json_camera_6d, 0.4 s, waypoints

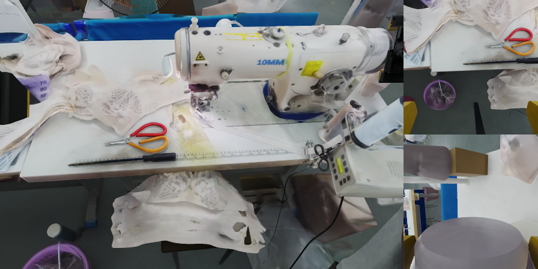R 476 -213 589, 21 -30 93, 2 95 30, 94. L -296 -36 305, -6 8 99, 100 -3 6, 94. Camera 554, 4 -56 -83
{"right": {"position": [0.476, -0.213, 0.589], "rotation": [0.978, 0.045, -0.206, 0.020, 0.953, 0.302], "gripper": 0.094}, "left": {"position": [-0.296, -0.036, 0.305], "rotation": [-0.037, -0.996, 0.081, 0.998, -0.032, 0.062], "gripper": 0.094}}

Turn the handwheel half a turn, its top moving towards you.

{"right": {"position": [0.463, -0.193, 0.534], "rotation": [0.979, 0.048, -0.198, 0.013, 0.956, 0.294], "gripper": 0.094}, "left": {"position": [-0.296, -0.036, 0.305], "rotation": [-0.037, -0.996, 0.079, 0.998, -0.032, 0.062], "gripper": 0.094}}
